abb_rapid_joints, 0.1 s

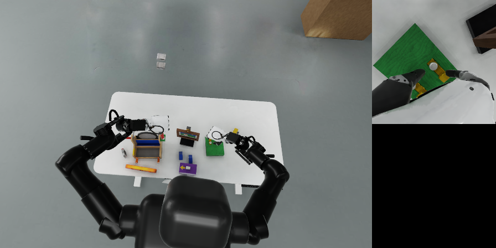R joints 67 -30 -10 63 -110 -3 17, 451 -156 71, -9 15 -98, 62 78 6, 32, tips -19 115 201, -19 172 220, -32 110 174, -53 115 167, -72 125 156. L joints -97 46 13 -86 120 1 -31, 430 144 285, 10 11 -99, 16 -98 -10, 22, tips 30 114 189, 33 173 200, 39 126 148, 60 131 142, 82 134 135. Camera 37 5 1247, 41 0 -91, 4 -100 1
T_ROB_R: MoveAbsJ [66.7,-30.3,-9.6,63.0,-110.0,-3.3,17.1], vmax, fine, tool0;
T_ROB_R: g_MoveTo 31.9;
T_ROB_R: Set_thumb [-18.8,115.2,201.3];
T_ROB_R: Set_index [-19.0,171.9,219.9];
T_ROB_R: Set_middle [-31.5,109.6,173.8];
T_ROB_R: Set_ring [-52.9,115.3,167.2];
T_ROB_R: Set_little [-72.0,125.1,156.5];
T_ROB_L: MoveAbsJ [-96.5,45.7,12.8,-85.9,120.5,0.7,-31.1], vmax, fine, tool0;
T_ROB_L: g_MoveTo 21.9;
T_ROB_L: Set_thumb [29.7,114.1,189.5];
T_ROB_L: Set_index [32.8,173.3,199.7];
T_ROB_L: Set_middle [38.6,125.9,148.1];
T_ROB_L: Set_ring [60.2,130.6,141.6];
T_ROB_L: Set_little [81.5,134.3,135.2];

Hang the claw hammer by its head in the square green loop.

T_ROB_R: g_MoveTo 37.9;
T_ROB_R: Set_thumb [-18.9,115.8,201.1];
T_ROB_R: Set_index [-19.0,171.6,219.9];
T_ROB_L: MoveAbsJ [-95.9,45.4,13.0,-85.7,120.8,1.1,-30.8], vmax, fine, tool0;
T_ROB_L: g_MoveTo 0.0;
T_ROB_L: Set_thumb [29.7,114.0,189.5];
